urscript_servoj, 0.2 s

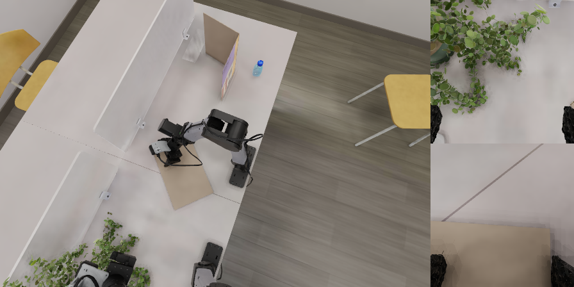R joints 0 102 43 -2 -37 -37, 358 -134 18, 40 58 -70, 75 -66 -12, 80. L joints 12 76 98 -85 6 10, 271 271 308, 46 0 -89, 0 -100 0, 94. Camera 47 9 1059, 10 -27 -96, -94 -35 0
servoj([-0.0042, 1.7746, 0.7558, -0.0359, -0.6393, -0.6411]) # right
rq_move(38) # right
servoj([0.2047, 1.3336, 1.7180, -1.4793, 0.1028, 0.1740]) # left
rq_move(0) # left

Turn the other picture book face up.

servoj([0.1000, 1.7415, 0.7352, -0.0880, -0.6731, -0.6323]) # right
rq_move(39) # right
